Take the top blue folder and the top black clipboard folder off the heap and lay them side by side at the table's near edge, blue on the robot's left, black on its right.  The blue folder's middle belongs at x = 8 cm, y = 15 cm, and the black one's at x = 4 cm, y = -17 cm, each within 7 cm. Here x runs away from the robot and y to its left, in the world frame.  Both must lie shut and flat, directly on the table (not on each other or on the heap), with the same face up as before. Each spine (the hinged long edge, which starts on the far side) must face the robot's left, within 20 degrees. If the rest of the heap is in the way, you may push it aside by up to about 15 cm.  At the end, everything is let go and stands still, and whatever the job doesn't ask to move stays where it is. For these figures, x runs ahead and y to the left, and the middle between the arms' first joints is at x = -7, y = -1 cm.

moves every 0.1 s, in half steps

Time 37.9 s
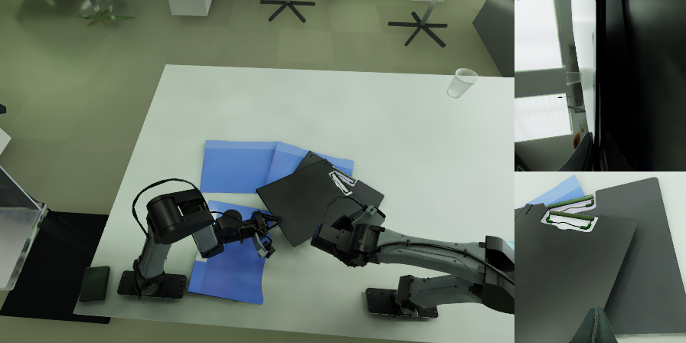C559 R565710329527561574576533445000 L519724341594517530485598491006

R467548483510480453500 L435432545510432480494
R465546483510480451500 L435436545508432480494
R462542485510478453500 L433440546508432480494
R455538489511478459500 L433442546509432482494
R451536490510478466500 L433446546510434484494
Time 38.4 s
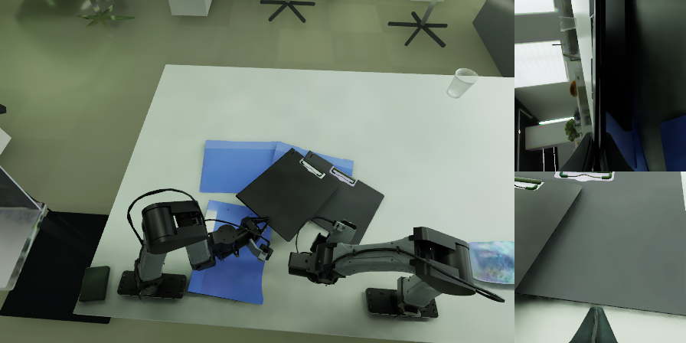C559 R554723324530554578590512457000 L509723343580517557487598489006

R451540495512482479500 L456442528509452482494
R451544499512484488500 L479438508509472482494
R471550505511488490500 L491442504509484482494
R488556508510490488500 L496444506509490482494
R506554513508492485500 L497444512511492481494
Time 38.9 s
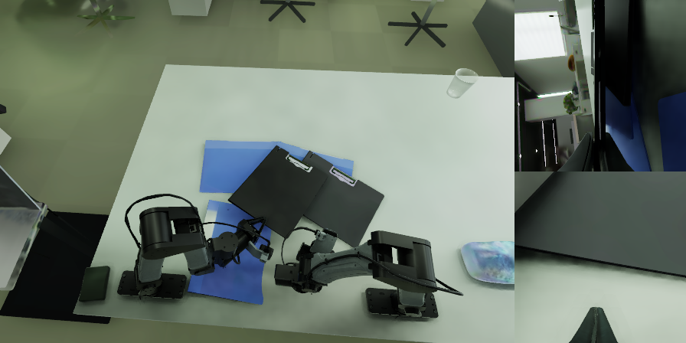C559 R545735323526552581592511463000 L505723343573517567489599488006

R520554513507490479500 L497444512511492481494
R531542518506490475500 L497444512511492481494
R534530524505488473500 L497444512511492481494
R534512533507490477500 L497446512509494482494
R535506536504490480500 L500448509510496484494
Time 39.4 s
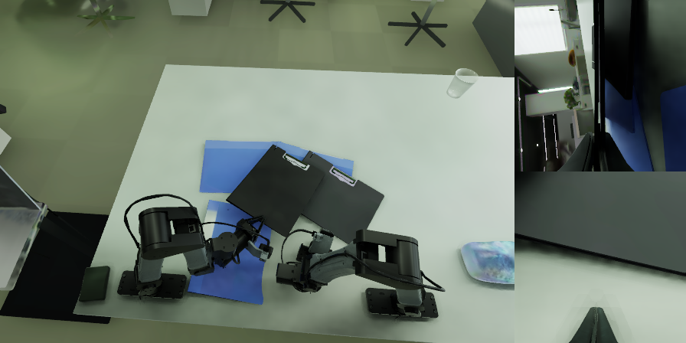C559 R546742327525548584594507468000 L504722344571516569489599488006

R538506537501492484500 L505450506509498482494
R539504539497494486500 L512454501507502483494
R538502542497494488500 L513458500507504483494
R538500542497494488500 L513458498505504482494
R542498540497494488500 L513464498503504483494
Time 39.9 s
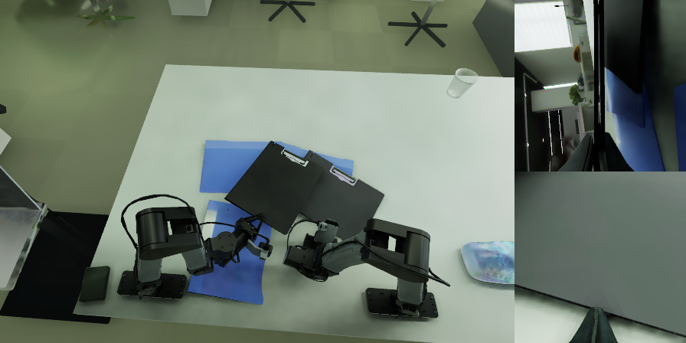C559 R552742336525546585595505469000 L503719345570513570491599491006

R540496541497492490500 L512472497503504488494
R543494539497494490500 L510482497502504490494
R546492540498494492500 L508490498502504495494
R548494535498498492500 L506494499
R552496530499500489500 L504494500
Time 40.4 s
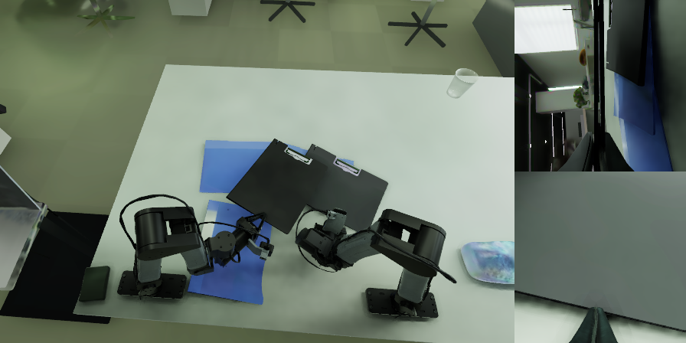C559 R561742345526547584595503469000 L505716344572510569495600492006

R545498525499500489500 L503494501
R541498520498500492500 L501496502
R541502511497502493500 L499496503
R546506502496506491500 L499496503
R536506496496504491500 L499496503
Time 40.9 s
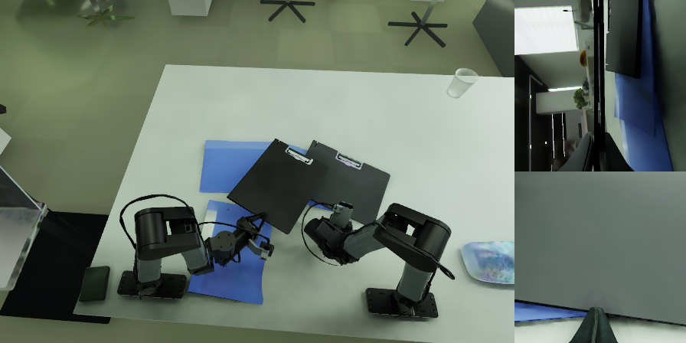C559 R567741349530546584594501466000 L505716344572510569494600492006

R527506491496502491500 L499494503
R520494477495502489500 L501492502
R521482465491502486500 L500490500
R522468458490502485500 L500490500
R517456458492500484500 L500490500
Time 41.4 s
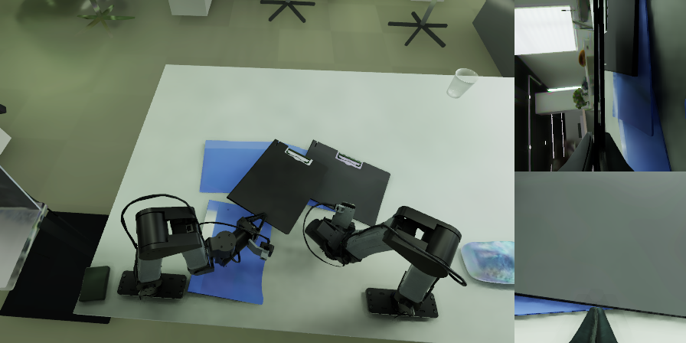C559 R568738346530548582594499466000 L505717344572510569494599492006

R525452464490498480500 L500488500
R537450466489498477500 L500488500
R550446471488498475500 L500488500502498495494
R555444476488496475500 L500488500501498493494
R557446479489496477500 L500488500501498493494
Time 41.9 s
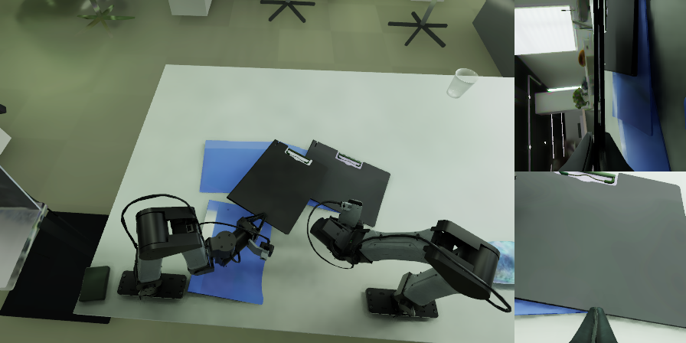C559 R571726343530549582595495468000 L505717344572510569494599492006

R555456480488498479500 L500488500
R550470480488498479500 L501486502502498495494
R538490482487498482500 L501486502501500493494
R532492484488498484500 L501486502501500493494
R529492486491498486500 L502486499502500495494
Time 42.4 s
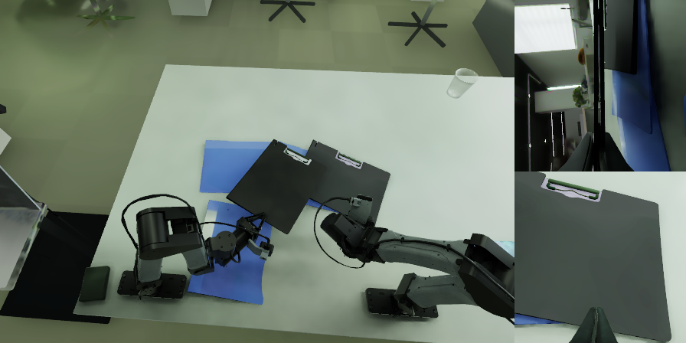C559 R576719342532550581595490469000 L505717344571511570493599492006

R528488489493498490500 L504486498502500495494
R524486490494498492500 L502486499
R523490489493498490500 L501486502
R522492490493498490500 L501488502
R522490490493498490500 L501488502
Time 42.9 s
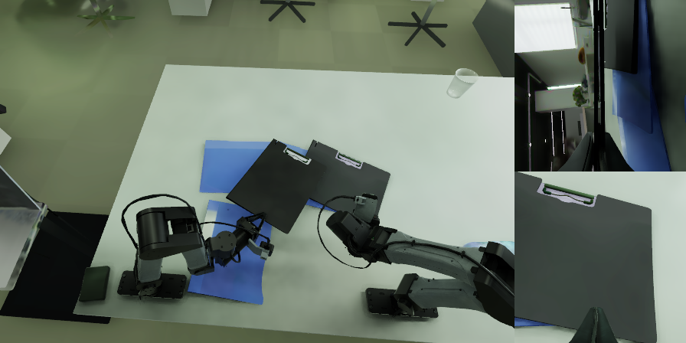C559 R579716341531550581595489470000 L505717345571510570494599492006

R521492492496500491500 L502488499
R516494492496500491500 L502488499
R513498494497500493500 L500488500
R511500495497500493500 L500488500
R509498496497500495500 L500488500
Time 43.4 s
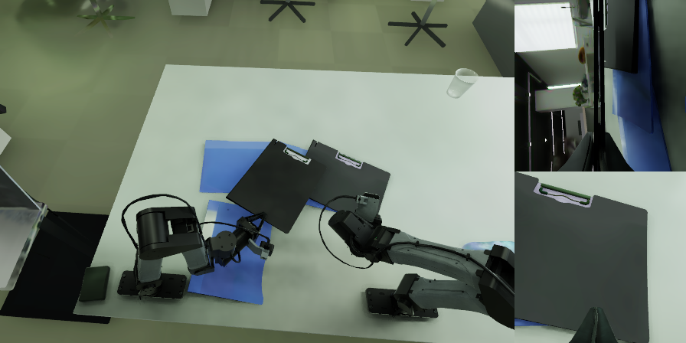C559 R580715341532551580595487470000 L504717345571510570494599492006

R509498496497500495500 L500488500
R507498497 L500488500
R505498497 L500490500
L500492500
L500494500
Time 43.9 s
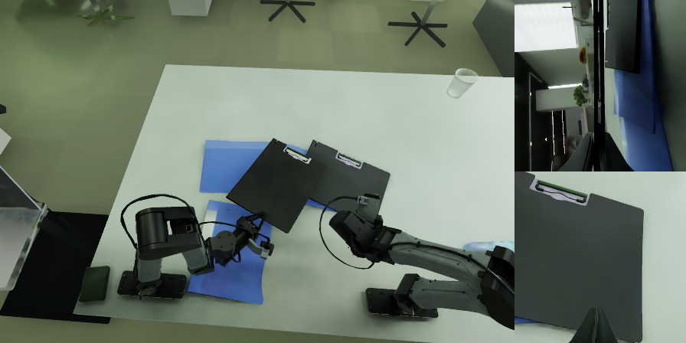C559 R581715340533551579594485471000 L505717345571510570494600492006

L500494500
L500494500
L500494500
L502494499
L500494500
L500494500
L500494500
L502494499
R513488498491496500540 L501494484500494496494
R524478495480490501540 L501496466499488498494
R532470489468482502540 L501500451500482500494
R527476482459474502540 L499504447499478503494
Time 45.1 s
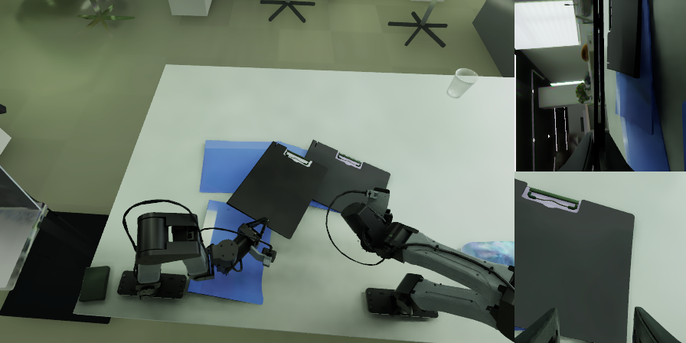C559 R586708341531555577595487472055 L506715338569508572496600493006

R520486473450466502540 L494512452499474507494
R513494467446460504534 L488526452498470514494
R513488467448462507517 L487540446498472523494
R511480468452462512508 L491554440498474532494
R511470472457468516500 L495560434501480539494
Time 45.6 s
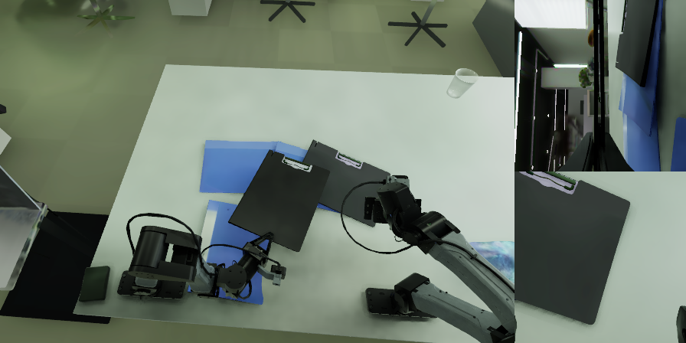C559 R595699339519573566598487486097 L508711324562503578505599491006

R513464476462470518500 L496562433503482543494
R515460477465474519500 L496560433506486544494
R516458479465476519500 L496556433508488545494
R517458481466478521500 L495550436510490544494
R518456482468480520500 L495544440512490543494
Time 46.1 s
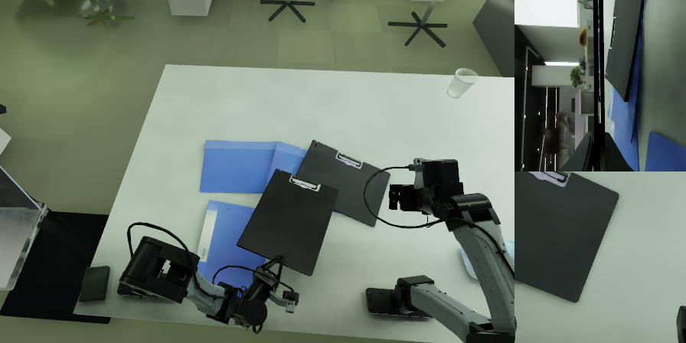C559 R605685338510583555599494490097 L515712307562508578505599486006

R519456484470482521500 L492540451513488540494
R518454487472484520500 L485538460516488541494
R517456489475484521500 L475542472518486542494
R516458492477486520500 L469546482522486545494
R519462506485492516500 L463548492526486545494
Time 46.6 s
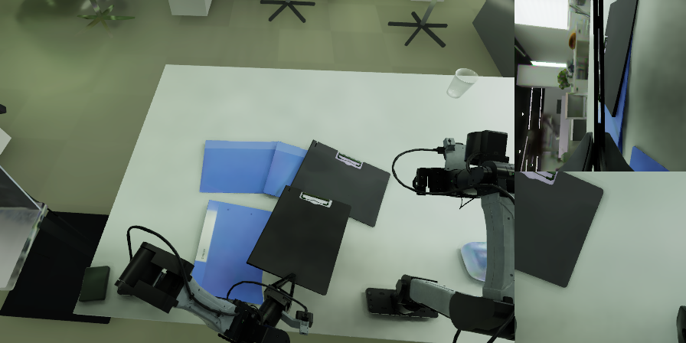C559 R615671338505589545599499490097 L522710295562513577507597477006

R519464522495496513500 L460550500529486546494
R523464533503500510500 L457546503532486547494
R511480528504500509500 L460540504533484544494
R497496517502496508500 L461532501532486542494
R485508510498494510500 L460530500533486542494
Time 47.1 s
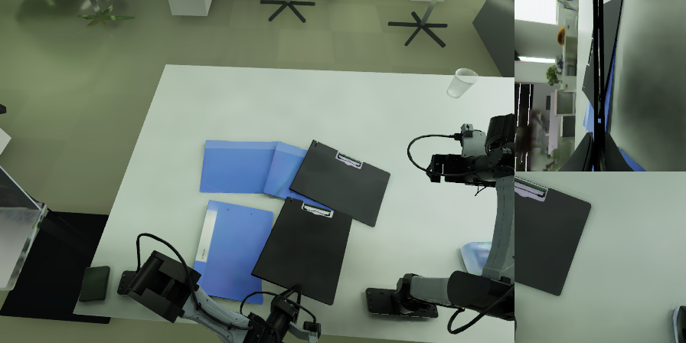C559 R621664342506588546599500486097 L525713288560519578506596472006

R484510508498494510500 L460528500536486542494
R484508508498494510500 L466528499536488542494
R485508510500494509500 L470526499536490542494
R486508509499494507500 L476526496534492539494
R492506506500496504500 L479528494532496538494
